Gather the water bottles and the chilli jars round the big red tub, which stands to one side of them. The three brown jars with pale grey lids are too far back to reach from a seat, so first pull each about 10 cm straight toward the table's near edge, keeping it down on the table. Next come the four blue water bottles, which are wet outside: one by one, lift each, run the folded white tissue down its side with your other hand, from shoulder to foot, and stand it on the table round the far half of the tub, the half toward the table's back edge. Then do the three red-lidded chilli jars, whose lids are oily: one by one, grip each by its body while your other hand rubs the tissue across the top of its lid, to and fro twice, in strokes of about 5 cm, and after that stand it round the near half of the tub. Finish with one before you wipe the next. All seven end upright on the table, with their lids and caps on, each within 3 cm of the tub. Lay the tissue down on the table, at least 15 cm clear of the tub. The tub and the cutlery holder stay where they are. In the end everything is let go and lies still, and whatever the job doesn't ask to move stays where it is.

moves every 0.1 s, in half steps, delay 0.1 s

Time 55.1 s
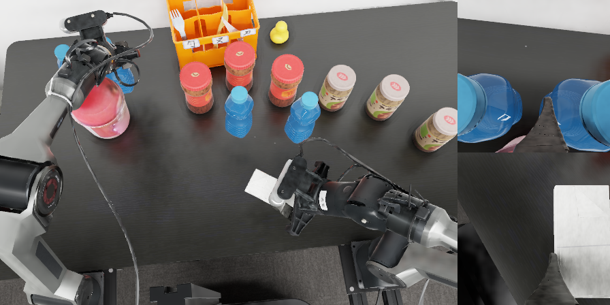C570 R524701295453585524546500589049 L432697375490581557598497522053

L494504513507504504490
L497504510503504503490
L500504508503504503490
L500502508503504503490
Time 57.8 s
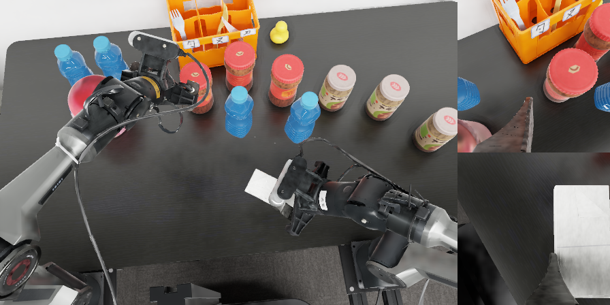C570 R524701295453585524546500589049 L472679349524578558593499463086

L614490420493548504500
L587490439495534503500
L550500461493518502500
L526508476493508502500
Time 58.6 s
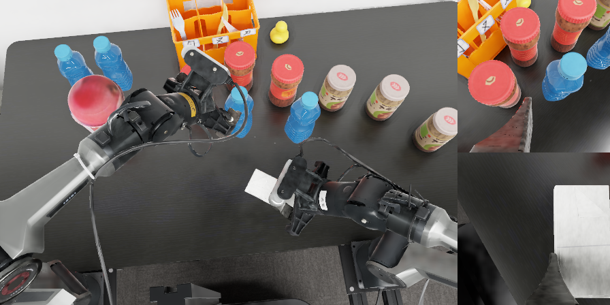C570 R524701295453585524546500589049 L493675336540579547577500436087

L507514490493502502500
L504508493
L501504496
hold
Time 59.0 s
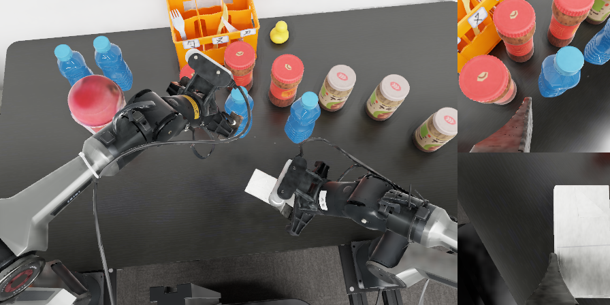C570 R524701295453585524546500589049 L494678334539581544576498435087

hold
hold
L512522514
L525548528
L542578548
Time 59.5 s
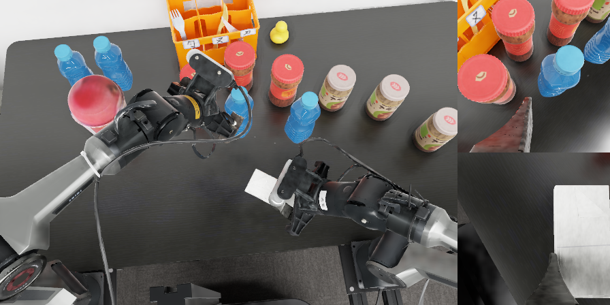C570 R524701295453585524546500589049 L495679335539581543576498435087

L552596562
L548584556
L538564547
L522530532506500495479
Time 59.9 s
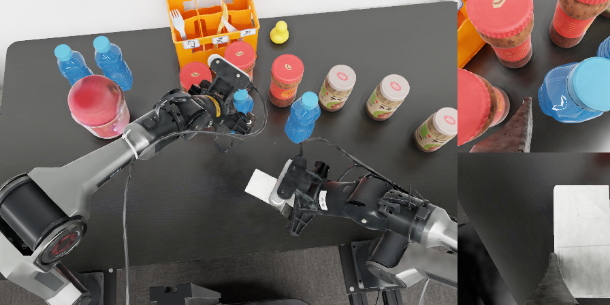C570 R524701295453585524546500589049 L502695342538583542576498435087

L511506520506500495479
L503494511505498497488
L501492511
L500492508
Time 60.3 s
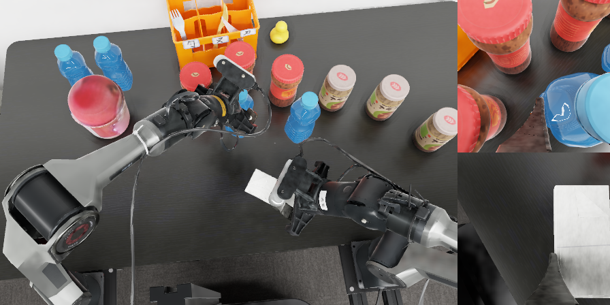C570 R524701295453585524546500589049 L504698344539582542576498435066

L500494508
L500496506
L499496504502500499472
L499498504502500499472
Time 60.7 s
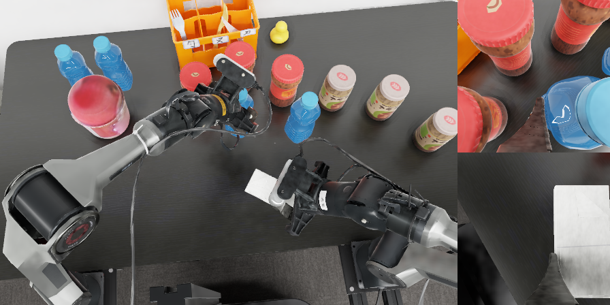C570 R524701295453585524546500589049 L504698345539581543576498435066

L499500502501500498485
L499500502500500500485
L499500502500500500485
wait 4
L493480496
L486460492
R497484518500504500490 L474450484500512500490
R495468538500508500490 L463440478502524501490
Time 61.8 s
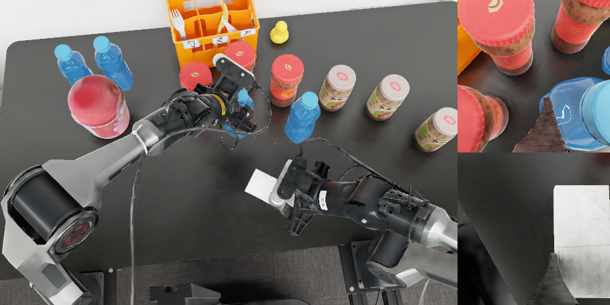C570 R524701295453585524546500589049 L504698344539582543576499435054

R490444566499500498490 L459438477505538497490
R488432582498490493490 L459440475506546495490
R479420598495470490490 L459446471504554495490
R471414608493458488490 L457450464504560495490
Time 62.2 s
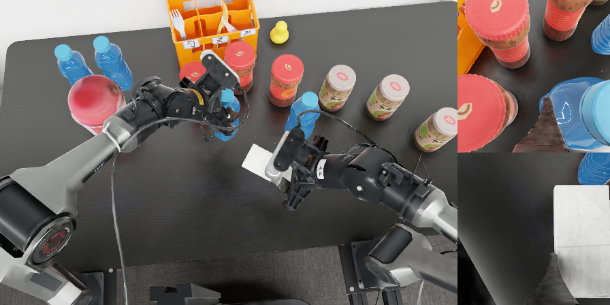C570 R522690307455585525546498589049 L496692341545583533561499421054

R458422604493454489490 L451452456504566495490
R447432593494454492490 L444452450504570495490
R446456561493468494490 L448456451502556494490
R450476535495480496490 L452458452502540494490
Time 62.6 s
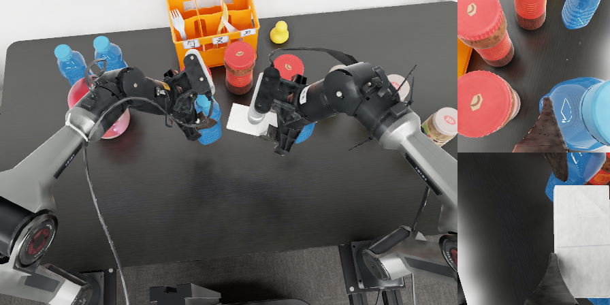C570 R515678324456589514526497596049 L487688337553583519534499406054

R468492509494490498490 L474464467502520494490
R484500497496496499490 L493470475500510494490
R495504494 L503476482498504493490
R499504496 L507478485498504493490
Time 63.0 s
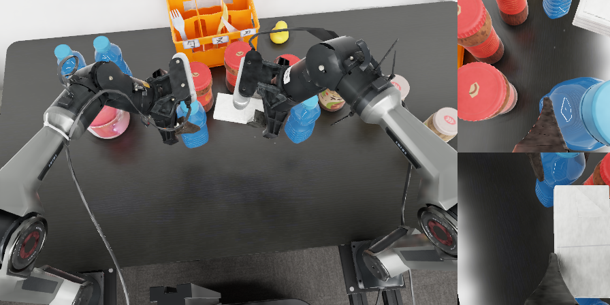C570 R509675329456589510518498598049 L481685333555583511519500402054

R501504496 L507478485497502495490
R501504496 L507478485499502496490
R501504496 L505482489
R501504498 L504486493
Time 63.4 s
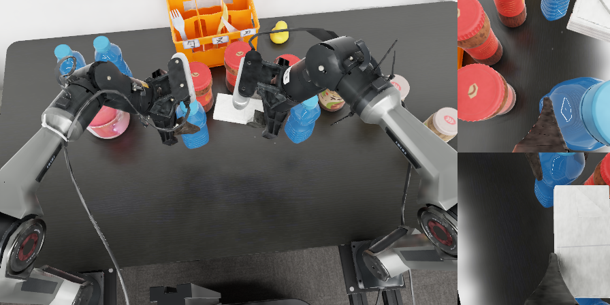C570 R509675329456589510518498598049 L481684332556582510518500402054

L503494497
hold
hold
hold
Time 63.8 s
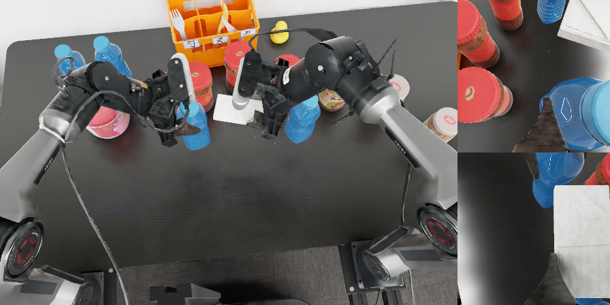C570 R509675329456589509518499598049 L481683331557581509518499402054

R485502500
R470502501
R461502503
R458498508
R476516510
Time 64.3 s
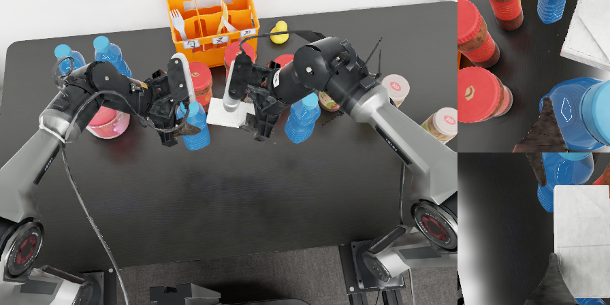C570 R505677328457590507517501598049 L481683331557581509518499402054

R493536510
R502564509
R500584508
R495592509 L504498499
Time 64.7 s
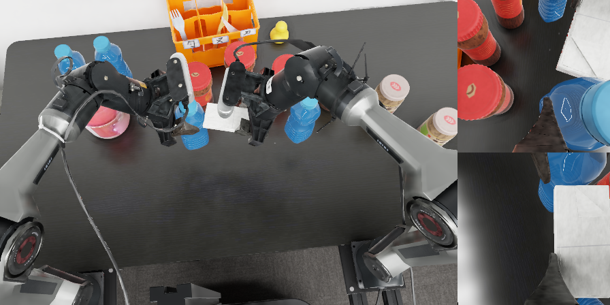C570 R504684328458591507517500598049 L480683331557582510518499402054

R495592511503502505490 L504498499
R494590513503502505490
R494588513505502506490
R496572513505502506490
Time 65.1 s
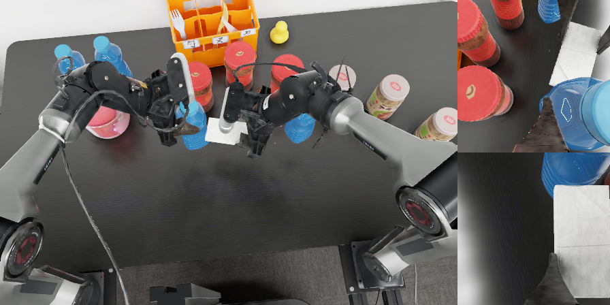C570 R504698328458591506517501599049 L481683331557581510518499402054

R496558513505502504490
R514540508
R532530505
R530516505
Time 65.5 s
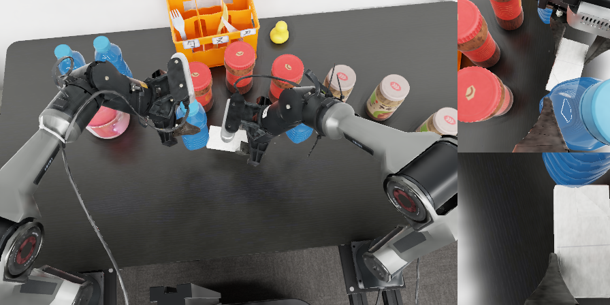C570 R505710328457590506517501599049 L481683331557581510518499402054

R517504507
R503494509505502504490
R502490509505502504490
R502490509503502503490
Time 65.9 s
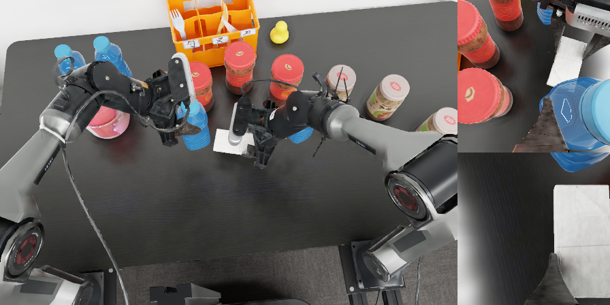C570 R507712327457590506516501599049 L481683331557581510518499402054

R502492507
R500494506
R501496504
hold
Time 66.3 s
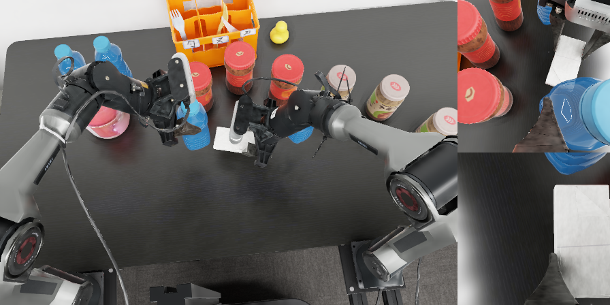C570 R507711328457590507517500599049 L481683331557581510518499402054

hold
hold
hold
R522498484500506500490 L469502491500494500490
R543494469499510502490 L442504478498490499490
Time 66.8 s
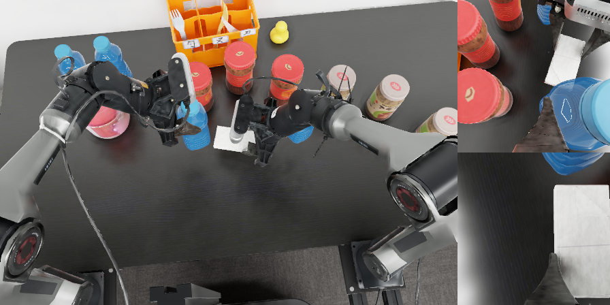C570 R508711328456590508517500598049 L481682331557581510518499402054

R556486425501518504490 L391506461498474499490
R556480390502522507490 L357508448498462499490
R544474367502522509490 L335508446498448499490
R532474361501520511490 L327506450498440499490
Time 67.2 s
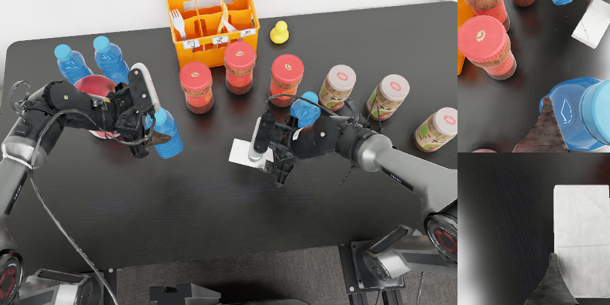C570 R516709318455589513525499597049 L466682326556581518531499405054

R524476373502512507490 L326504460496430499490
R520480385502506507490 L326500468496422499490
R518480393501494504490 L326494494497418497490
R519480395501484502490 L328490515495416496490
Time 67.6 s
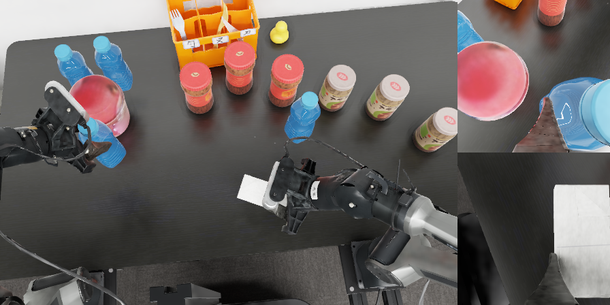C570 R521704293451585517532500595049 L432681321541580543571501429054

R519486410500476500490 L341490556495426496490
R519492429499474496490 L351488591497436497490
R514498460501482496490 L380520620498458499490
R508500481501490496490 L408552631500474500490
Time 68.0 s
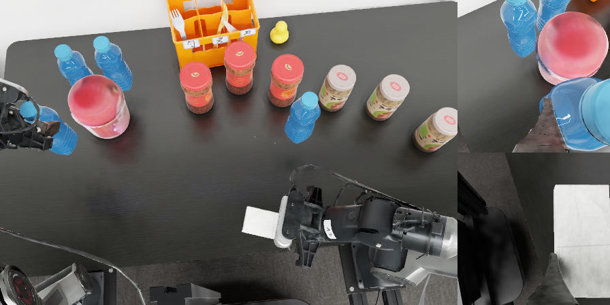C570 R523701279447584510520500598049 L408678331523581555593499463054

R504502495 L448578610498490499490
R504504499 L482588588498500499490
R504504501 L506574562500506500490
R504502501 L515560546502508501490
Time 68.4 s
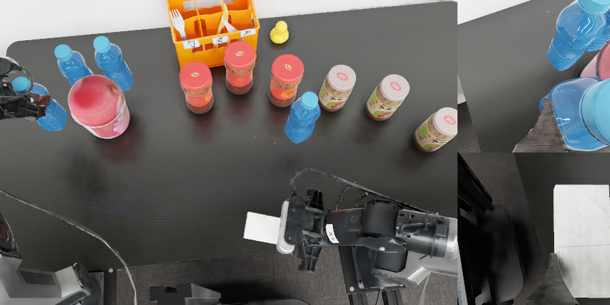C570 R523700278447584509518500598049 L398690348519581555596498471054

L513544533501508502490
L511536524499506502490
L509526513
L507514506
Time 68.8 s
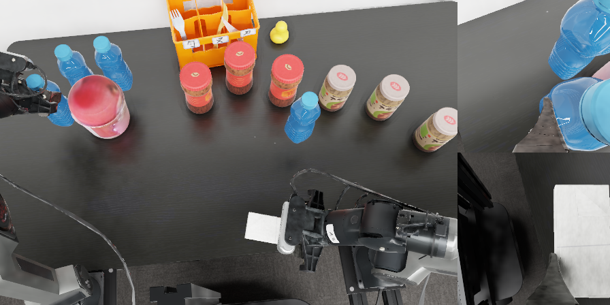C570 R524701278448585510517500598049 L400697353520581555595498468054

L503508503
L503506503
L503506503
L503506503
L502504501
hold
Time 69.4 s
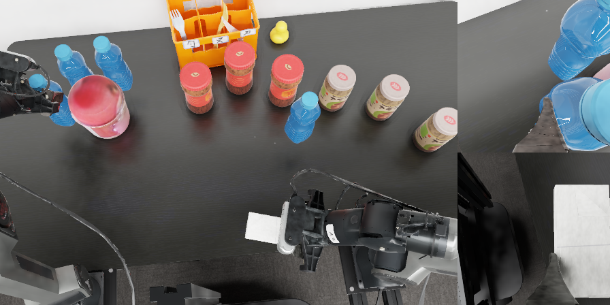C570 R524701278448585510517499599049 L400698353520581555595498467054

hold
hold
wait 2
L500502500500500500514
L501500498500500500511
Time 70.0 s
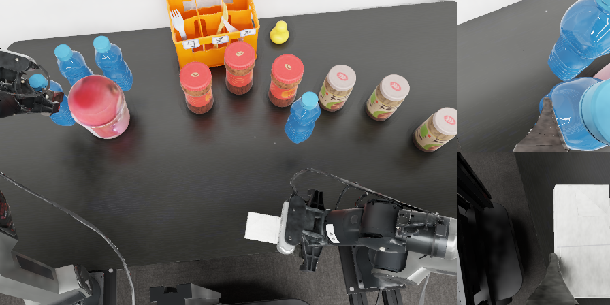C570 R524701278448585510517499599049 L401698354520581555594499467054

L499480489500500500507
L499464477
L510432459
L521412446495504496500
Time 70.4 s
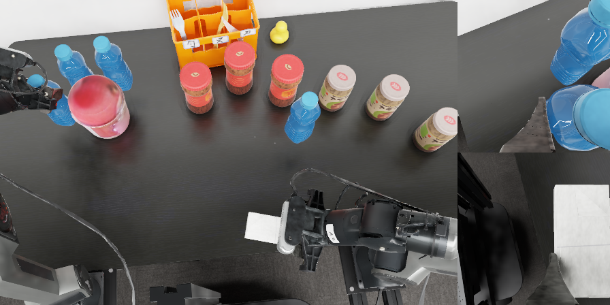C570 R524701278448585510517499599049 L400694354519580557595501467064

L561412435492510498500
L598420431492518498500
L636450437492524498500
L659474446492526498500
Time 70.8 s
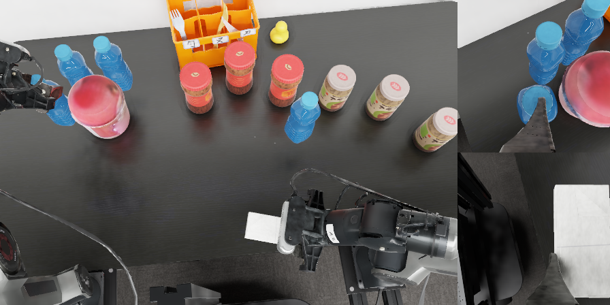C570 R524701278448585510517499599049 L408678347522579557593501463064

L667504452490524497500
L667522459490520499500
L660528469492514500508
L658530477495510503508
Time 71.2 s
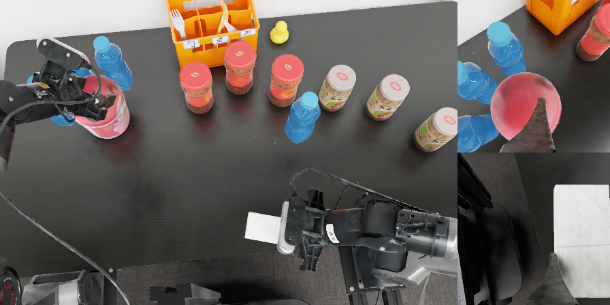C570 R524701278448585510517499599049 L440673340533579551585499447065

L655530478495506503510
L656530480496504501506
L656530482496502501508
L658524487498500501506
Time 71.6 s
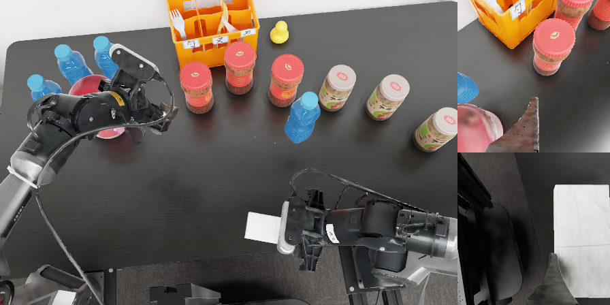C570 R524701278448585510517499599049 L468676336537580547581498441077

L658516489499498502509
L658512489499498502506
L658508489
L655508484499498504500
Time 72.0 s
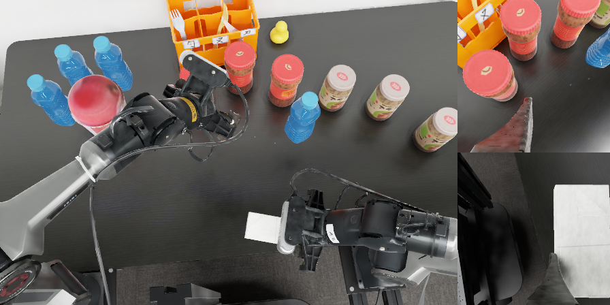C570 R524701278448585510517499599049 L493677334539580546580496440087

L643508485498502506500
L634508484500504508500
L599508490500506508500
L569508492500506508500
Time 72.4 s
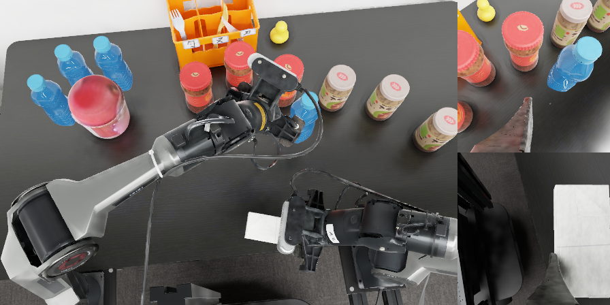C570 R524701278448585510517499599049 L523676331541579545577496437087

L530510499500502508500
L506512502500500508500
L493514502500498508500
L489516503500498508500
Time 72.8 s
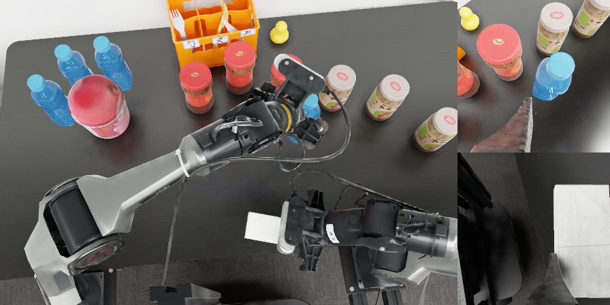C570 R524701278448585510517499599049 L531675330542580544576496435087

L489514503500498506500
L491514503500498506500
L491514503
L493512502
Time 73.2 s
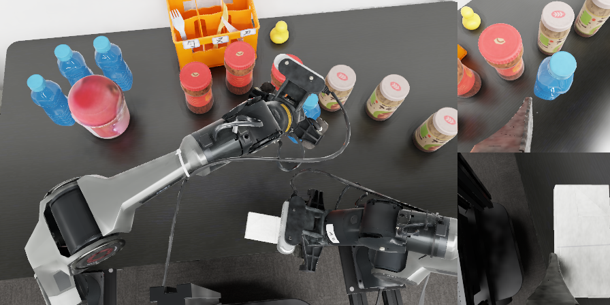C570 R524701278448585510517499599049 L531676330541580544576497435087

L496508501
L496506499
L498504499
hold
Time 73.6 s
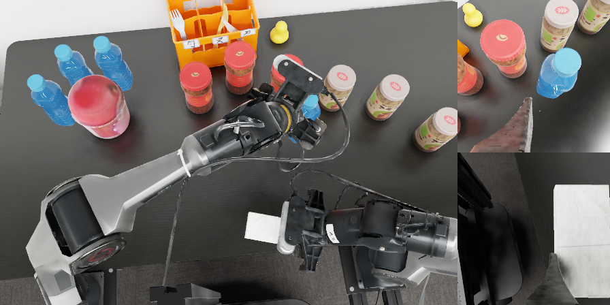C570 R524701278448585510517499599049 L530677330539581544577498436087

hold
hold
L512524514
L525548528
L542578548
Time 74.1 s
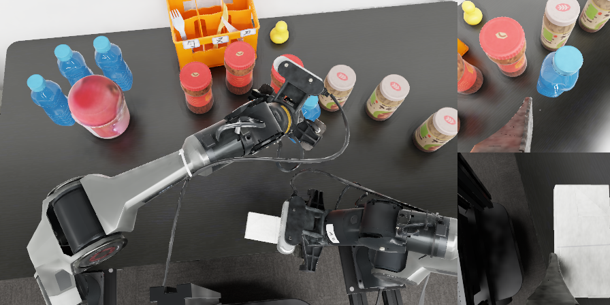C570 R524701278448585510517499599049 L530678330538581544577498436087

L554594564
L548576563504500495500
L539556551504500495500
L525520535504500493479
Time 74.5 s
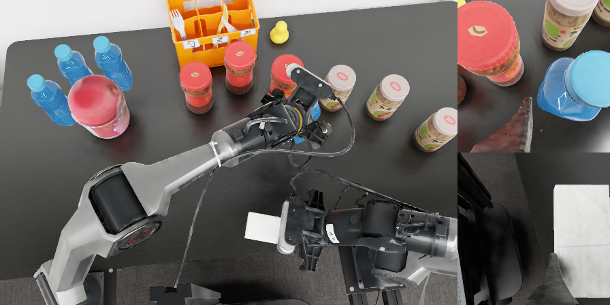C570 R524701278448585510517499599049 L537697337536583542577499436087

L516494524504500493479
L510482516504500493489
L507482512504502493500
L505484510504500495500
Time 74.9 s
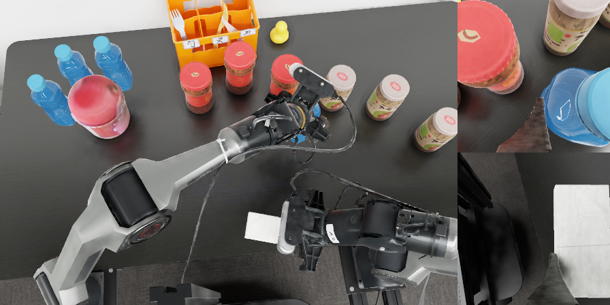C570 R524701278448585510517499599049 L539699340537583543577499436067

L505486510504500495500
L504488507503500497472
L502490507503500497472
L503492503501500498484
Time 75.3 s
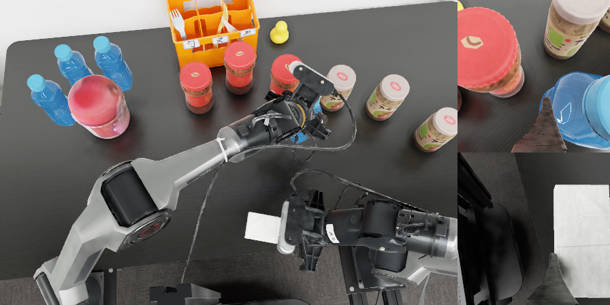C570 R524701278448585510517499599049 L539699341538582544577499436055

L503494503501500498485
L504494501501502498485
L504494499
L504494499
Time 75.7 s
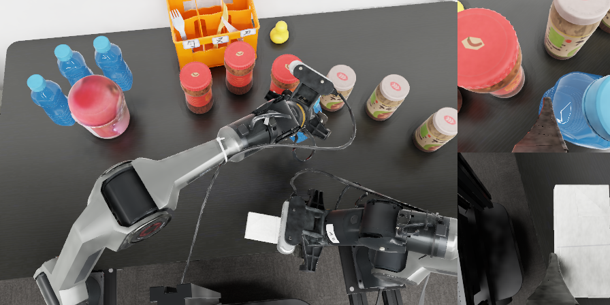C570 R524701278448585510517499599049 L539699341538582543577499436054

L502494501
L502494501
L502494501
L502494501
